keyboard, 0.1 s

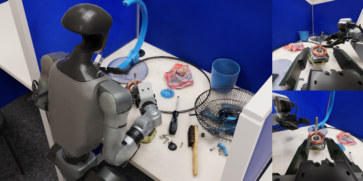R 16 873 959, -26 12 96, 96 -5 27, 41. L -63 863 1021, 97 -5 -24, -24 -1 -97, 66. Camera 992, 0 67 74, 100 0 0

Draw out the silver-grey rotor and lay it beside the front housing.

R> a4 w9 i1 x13
